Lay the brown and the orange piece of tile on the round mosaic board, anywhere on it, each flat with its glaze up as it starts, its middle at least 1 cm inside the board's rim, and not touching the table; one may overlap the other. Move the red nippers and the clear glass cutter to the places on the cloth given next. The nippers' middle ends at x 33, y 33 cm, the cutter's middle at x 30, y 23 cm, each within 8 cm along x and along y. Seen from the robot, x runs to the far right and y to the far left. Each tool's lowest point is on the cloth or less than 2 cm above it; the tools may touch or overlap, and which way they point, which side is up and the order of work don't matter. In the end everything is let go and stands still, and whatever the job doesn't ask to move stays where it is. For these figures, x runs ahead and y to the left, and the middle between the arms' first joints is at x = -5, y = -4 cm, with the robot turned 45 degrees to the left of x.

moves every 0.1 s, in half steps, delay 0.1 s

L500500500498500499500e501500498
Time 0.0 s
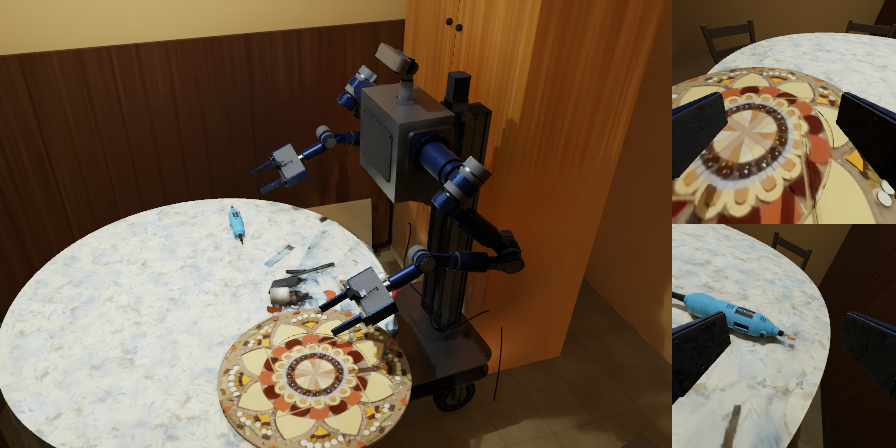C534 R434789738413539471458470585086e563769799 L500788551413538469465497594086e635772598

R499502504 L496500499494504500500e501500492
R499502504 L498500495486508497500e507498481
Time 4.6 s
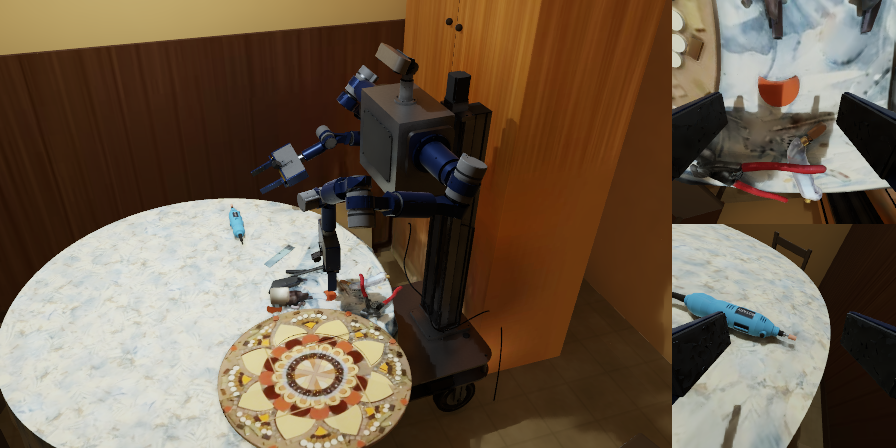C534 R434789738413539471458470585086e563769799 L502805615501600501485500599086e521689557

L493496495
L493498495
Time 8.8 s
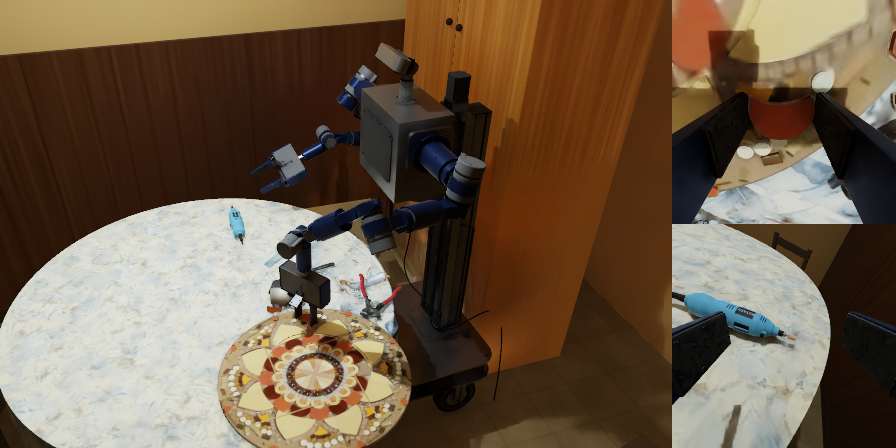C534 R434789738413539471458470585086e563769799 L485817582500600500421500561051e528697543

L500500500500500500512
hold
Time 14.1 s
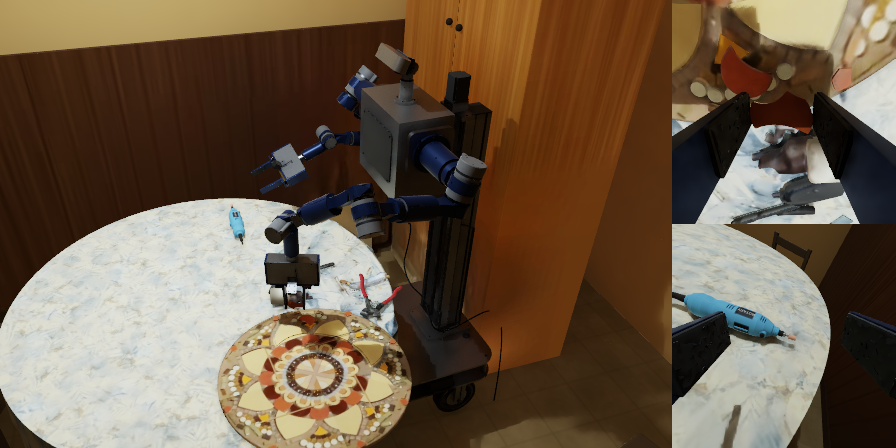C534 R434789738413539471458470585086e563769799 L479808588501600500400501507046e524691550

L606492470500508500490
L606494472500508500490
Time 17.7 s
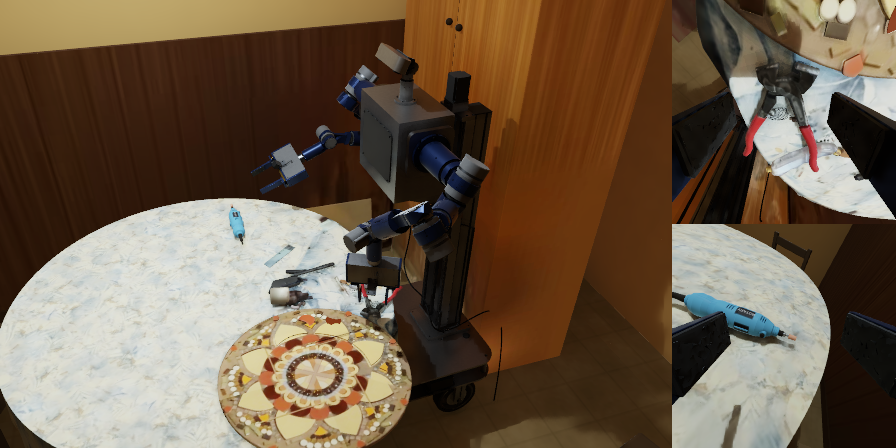C534 R434789738413539471458470585086e563769799 L535807592504598521402500519072e553688522

L499550515501504498500
L501542509
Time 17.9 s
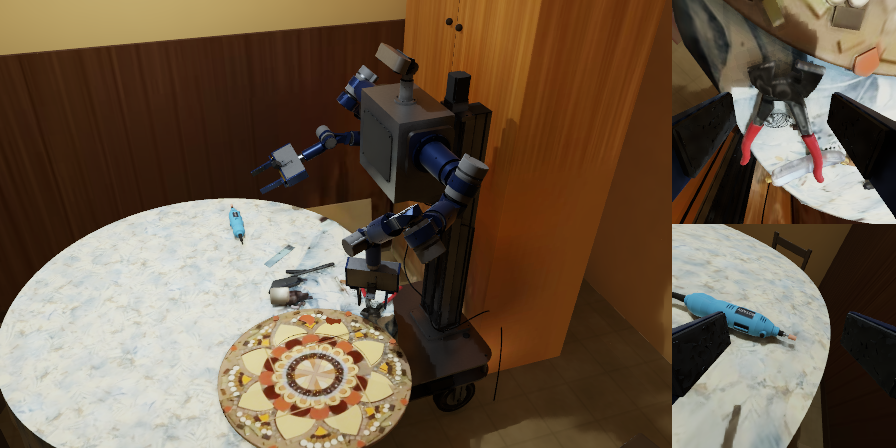C534 R434789738413539471458470585086e563769799 L535812593504598521402500521072e549691524

L503534503
L502522501
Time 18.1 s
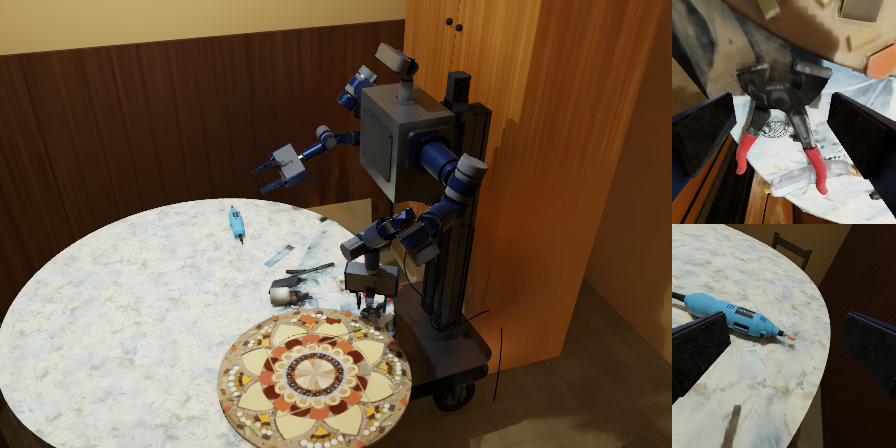C534 R434789738413539471458470585086e563769799 L535816594505598521402500522072e546694525

L500512500
L500504500500500500460
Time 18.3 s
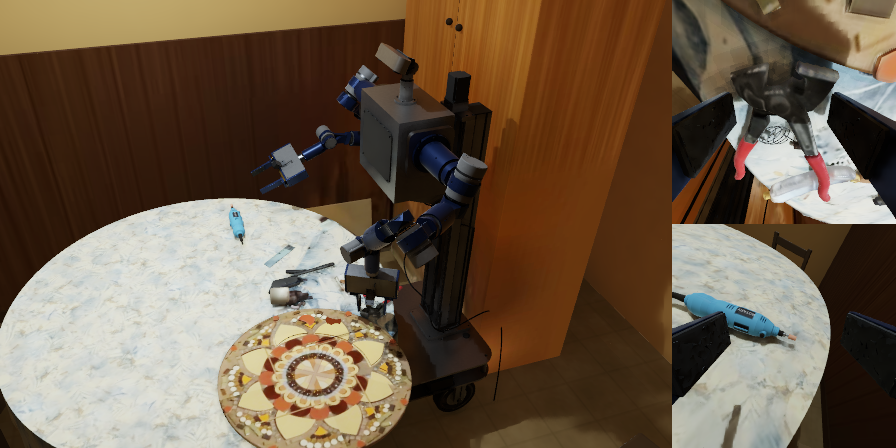C534 R434789738413539471458470585086e563769799 L535818594505598521402500522072e545695526

L500500500500500500460
L500500500500500500460
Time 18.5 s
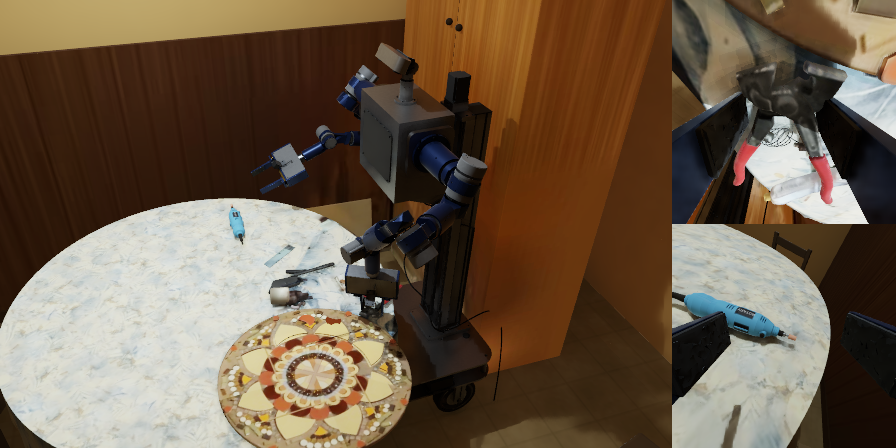C534 R434789738413539471458470585086e563769799 L535818594505598521402501521051e545695526

L500500500500500500460
L500500500500500500460
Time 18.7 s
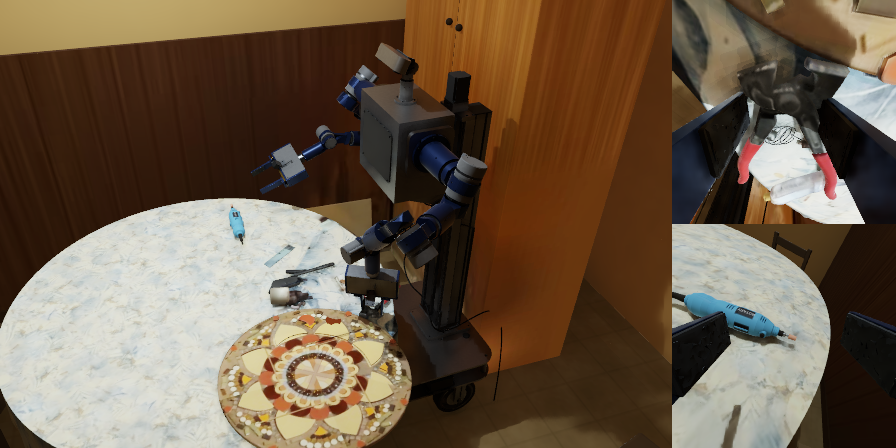C534 R434789738413539471458470585086e563769799 L535818594505598521402501521050e545695526

L500500500500500500460
L500478500
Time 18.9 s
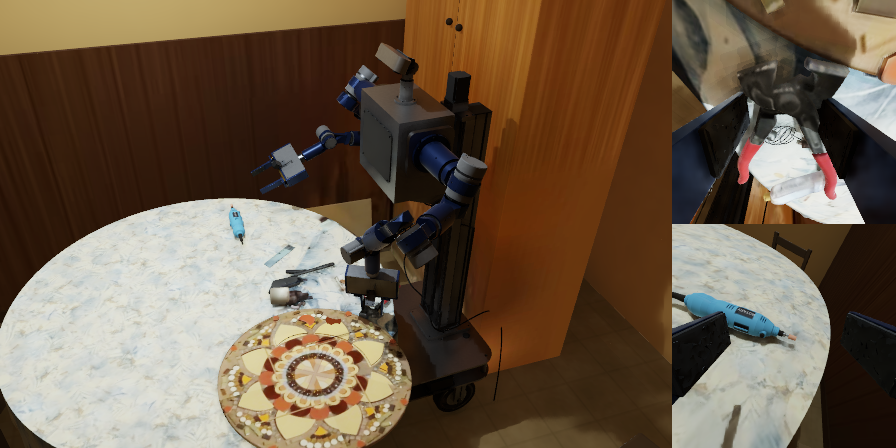C534 R434789738413539471458470585086e563769799 L535818594505598521402501521050e545695526

L500454500
L496434499
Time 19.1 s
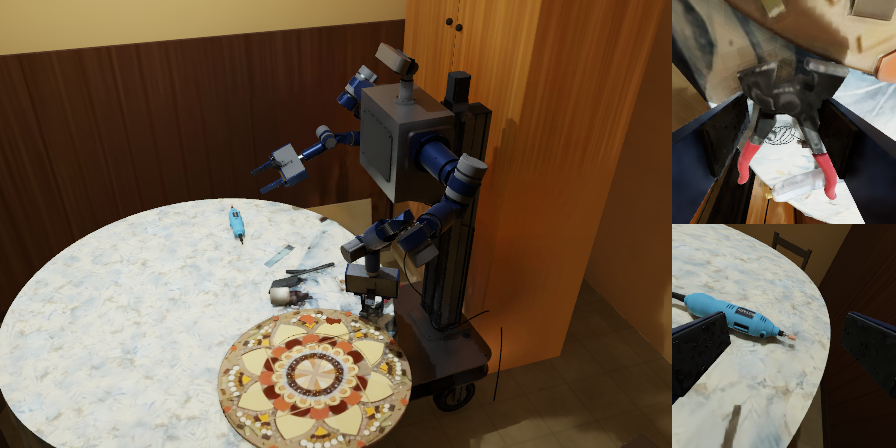C534 R434789738413539471458470585086e563769799 L536816594506598520402501522050e546693525

L494424500
L492430499
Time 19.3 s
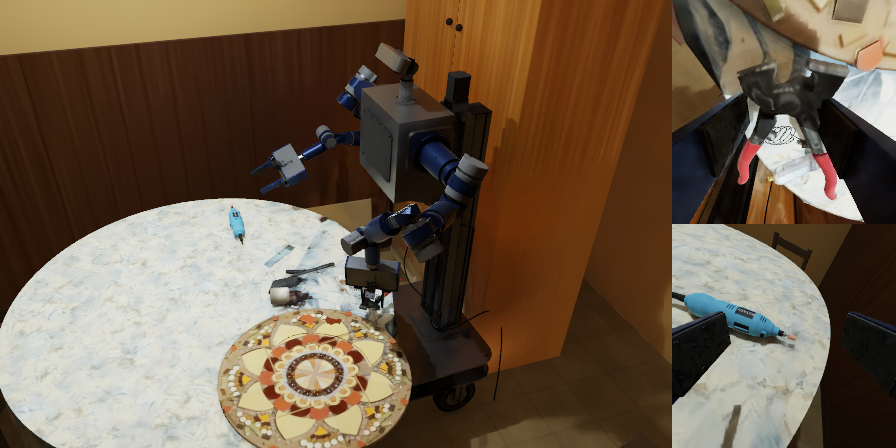C534 R434789738413539471458470585086e563769799 L535808594506598520402501522050e549689524

L492440499
L496468501
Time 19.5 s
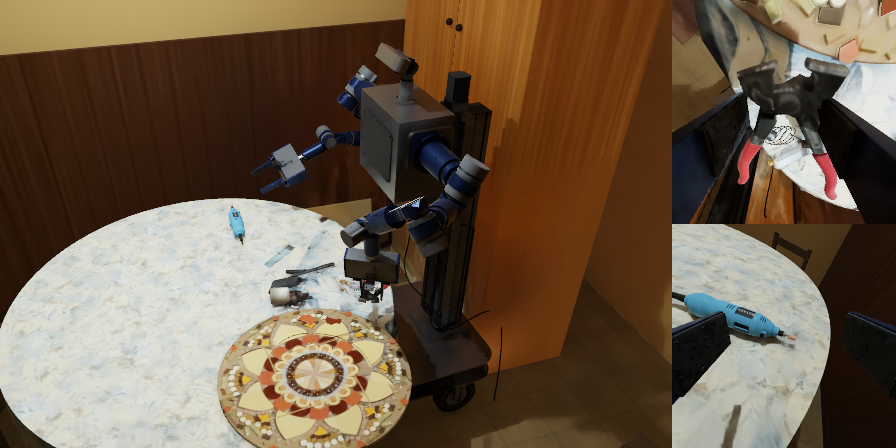C534 R434789738413539471458470585086e563769799 L534801593505598520402501522050e552684524

L497490501
hold
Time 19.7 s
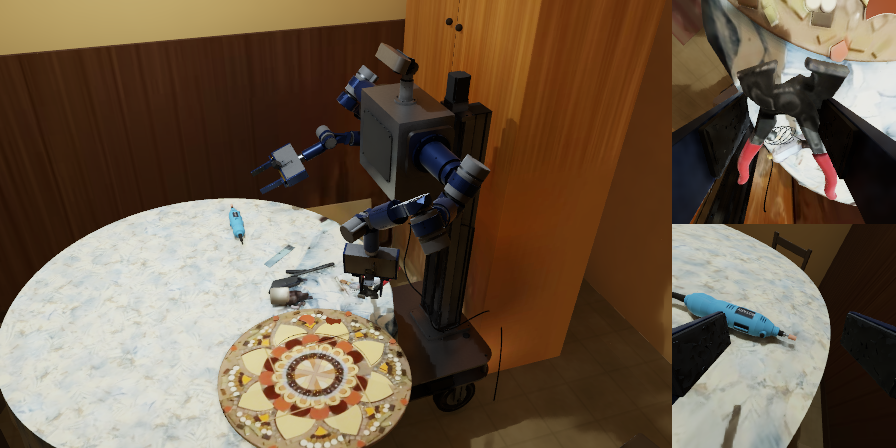C534 R434789738413539471458470585086e563769799 L534799593505598520402501522050e554683523

hold
L473496510500490500490
L445492519500482500490
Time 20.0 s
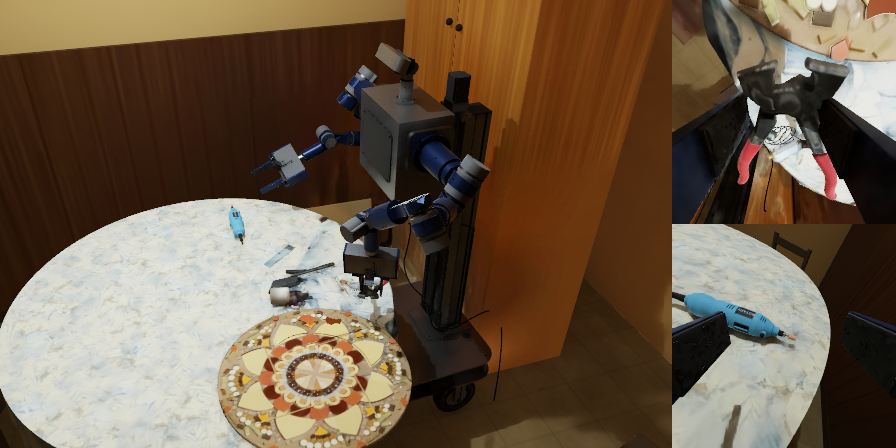C534 R434789738413539471458470585086e563769799 L533799594505598520402501520050e553682524

L416486527503472499490
L397482533503464497490
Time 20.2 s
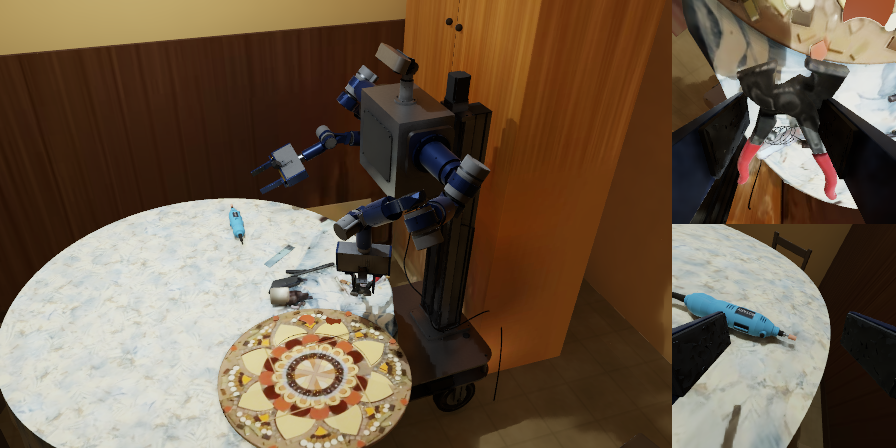C534 R434789738413539471458470585086e563769799 L526797596503598521401501512050e549681527

L389484537503462497490
L389488539503462499490
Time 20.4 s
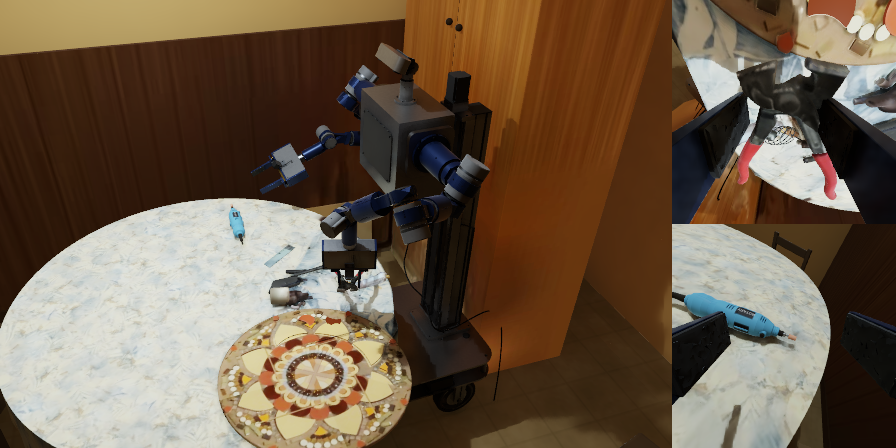C534 R434789738413539471458470585086e563769799 L514796599501597522400502498050e544680531

L389492539503462499490
L390494540503464497490
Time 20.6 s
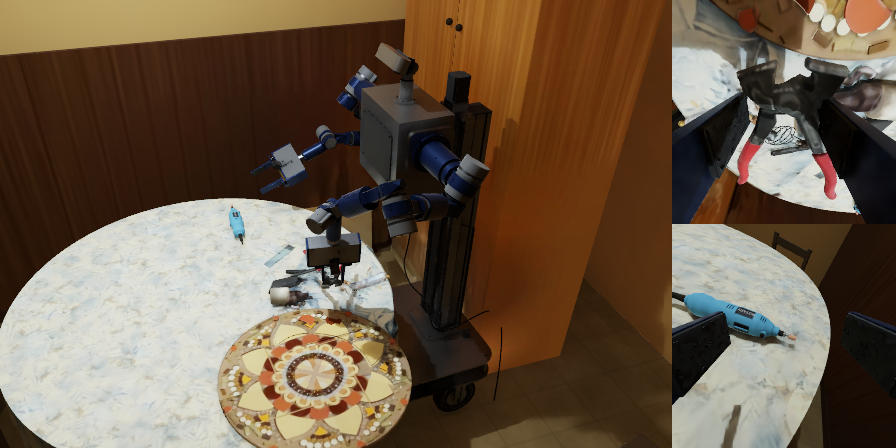C534 R434789738413539471458470585086e563769799 L502794603498597523401502484050e538680536

L390496540503466497490
L389498539503466499490
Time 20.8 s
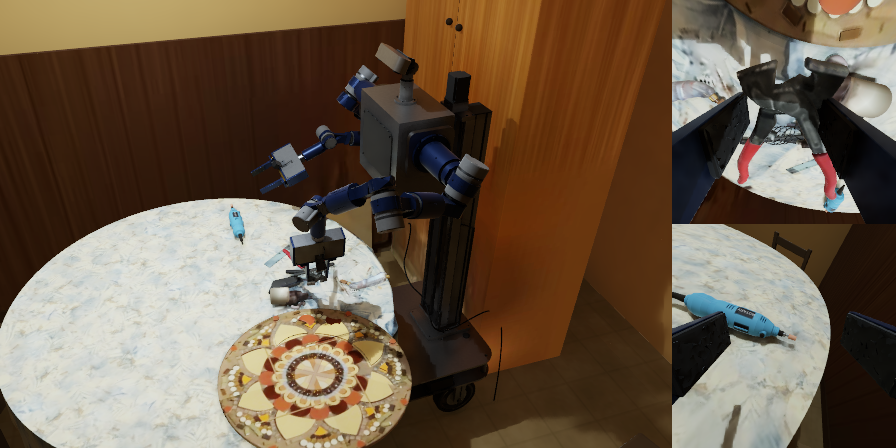C534 R434789738413539471458470585086e563769799 L490794607496597524404503471050e532681542

L390504540503464499490
L390506541503464497490
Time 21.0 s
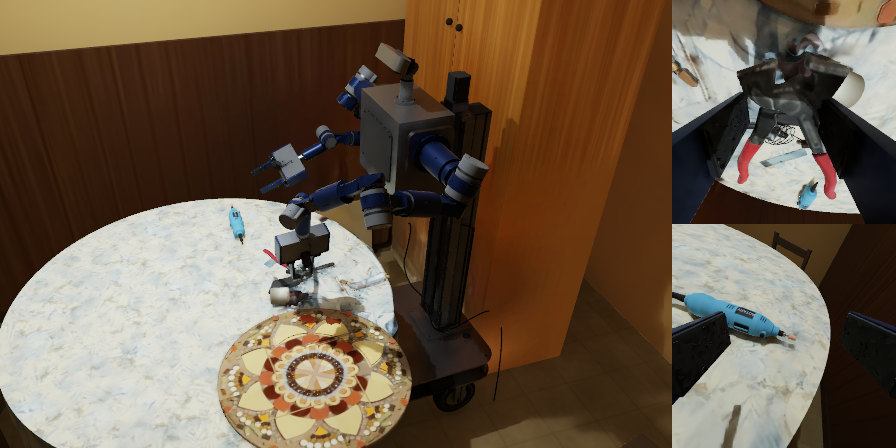C534 R434789738413539471458470585086e563769799 L478794611493597524409504458050e527683549

L388506541503466497490
L390508541503466497490
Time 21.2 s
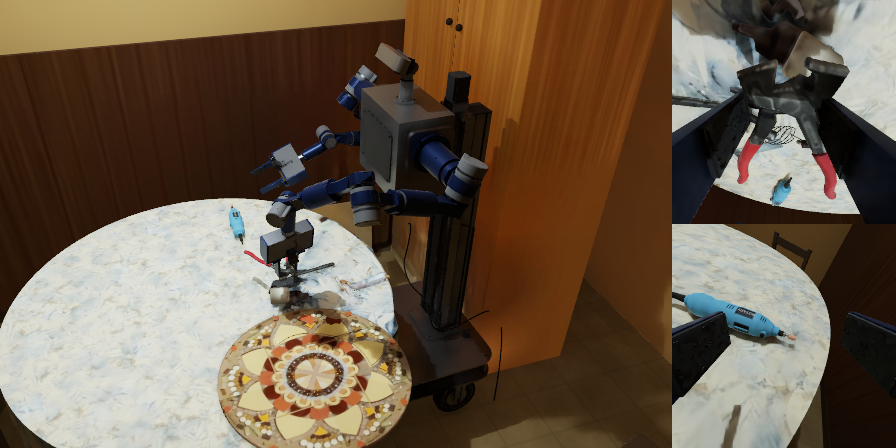C534 R434789738413539471458470585086e563769799 L466795615491597524416505447050e522686556

L392510540503464499490
L392514540503464499490
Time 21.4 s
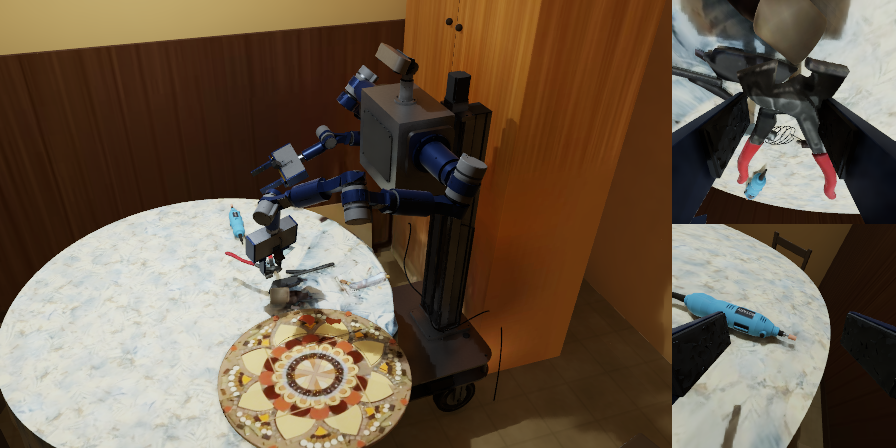C534 R434789738413539471458470585086e563769799 L453796619488597523424506436050e517691565

L421540531503476499490
L455568524501486498490
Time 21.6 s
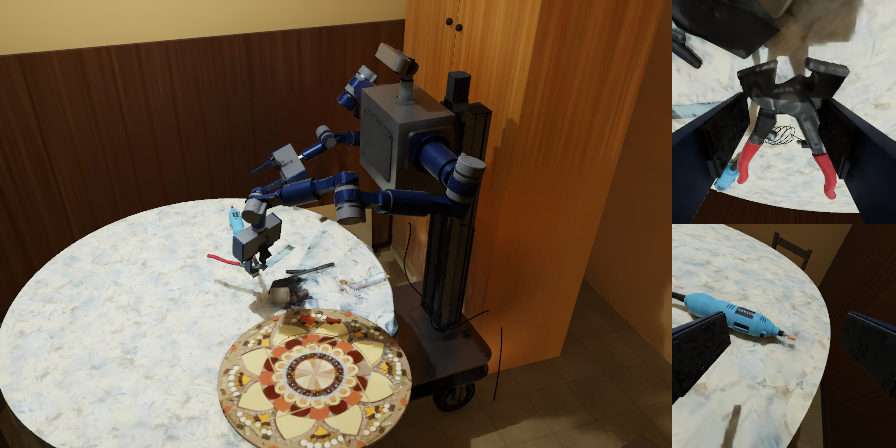C534 R434789738413539471458470585086e563769799 L442797622485596522432507427050e514698574

L483582511501494498490
L499582508
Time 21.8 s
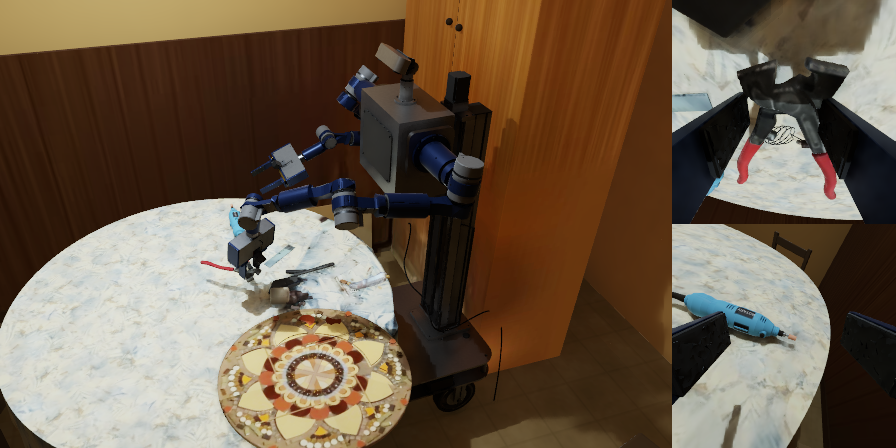C534 R434789738413539471458470585086e563769799 L439805624485597522435507424050e512707580

L501564503
L501548503
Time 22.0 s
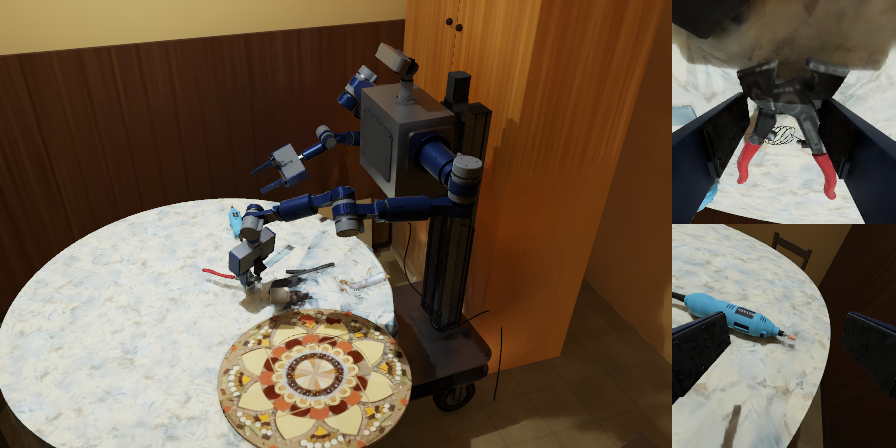C534 R434789738413539471458470585086e563769799 L439814624486596522435508424050e513714583

L501526503
L501512503
